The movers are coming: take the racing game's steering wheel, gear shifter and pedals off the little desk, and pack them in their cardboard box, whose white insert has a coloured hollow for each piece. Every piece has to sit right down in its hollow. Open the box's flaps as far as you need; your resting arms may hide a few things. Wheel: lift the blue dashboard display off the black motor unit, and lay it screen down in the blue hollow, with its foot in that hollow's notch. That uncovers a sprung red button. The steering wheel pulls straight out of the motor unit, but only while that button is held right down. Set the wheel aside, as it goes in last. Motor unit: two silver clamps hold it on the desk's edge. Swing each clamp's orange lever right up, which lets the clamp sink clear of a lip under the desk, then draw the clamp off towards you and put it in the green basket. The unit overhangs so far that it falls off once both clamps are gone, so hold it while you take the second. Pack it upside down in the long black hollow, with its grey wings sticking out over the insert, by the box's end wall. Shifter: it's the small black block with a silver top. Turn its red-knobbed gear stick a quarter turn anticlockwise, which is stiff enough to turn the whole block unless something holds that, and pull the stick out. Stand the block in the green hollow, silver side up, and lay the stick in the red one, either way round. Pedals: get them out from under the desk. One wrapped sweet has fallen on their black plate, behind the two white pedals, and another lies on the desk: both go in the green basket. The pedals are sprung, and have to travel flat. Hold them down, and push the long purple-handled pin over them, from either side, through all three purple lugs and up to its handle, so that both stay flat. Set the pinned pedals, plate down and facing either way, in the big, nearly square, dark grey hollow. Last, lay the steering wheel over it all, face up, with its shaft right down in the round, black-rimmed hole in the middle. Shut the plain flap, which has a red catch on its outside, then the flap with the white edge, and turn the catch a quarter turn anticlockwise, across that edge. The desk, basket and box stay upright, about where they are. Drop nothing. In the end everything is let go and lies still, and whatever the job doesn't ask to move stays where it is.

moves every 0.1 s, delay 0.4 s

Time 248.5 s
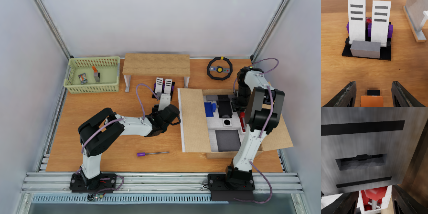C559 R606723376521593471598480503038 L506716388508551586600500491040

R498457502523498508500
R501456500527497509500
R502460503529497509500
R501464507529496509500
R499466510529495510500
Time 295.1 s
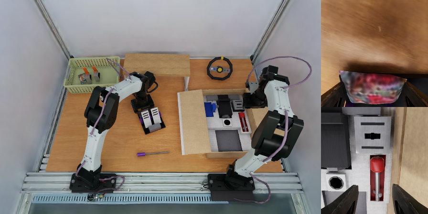C559 R605705377499599515600501502039 L480733385503599490592501539060

L502502501
L502502501
L503502500
L503501500
L503501500
L502502501
L502501501
L502501501
L503502500
L503501500
L503502500
L502501501
L501500500
L500500500500500500500
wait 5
L500500500500500500532
L500500500500500500532
L500500500500500500522
hold
hold
hold
hold
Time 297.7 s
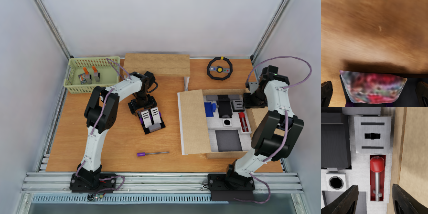C559 R605705377499599515600501502039 L480733385503599490592501539091

hold
L500488502
L500475503
L500463505
L500454505
L505450505503501501500
L510449504506500503500
L508462501505500504500
L503475498503500504500
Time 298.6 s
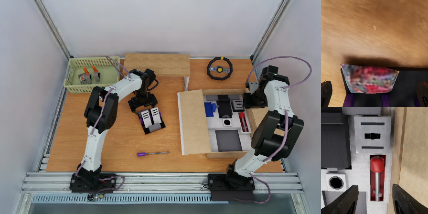C559 R605705377499599515600501502039 L481727387504600491592500539091

L498487494500499504500
L494491497500498503500
L495491499501498502500
L496491501502497502500
L497491501502498502500
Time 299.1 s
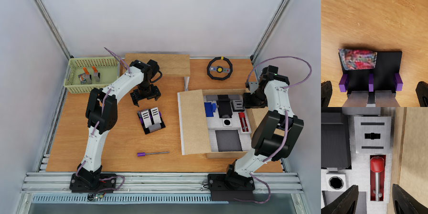C559 R605705377499599515600501502039 L485716389504600495593498536091

L497491501502498502500
L496491501502497502500
L496491501502497502500
L496491501502497502500
L496491501502498501500
L496491501502498501500
L496491501502498501500
L497491501
L497491501
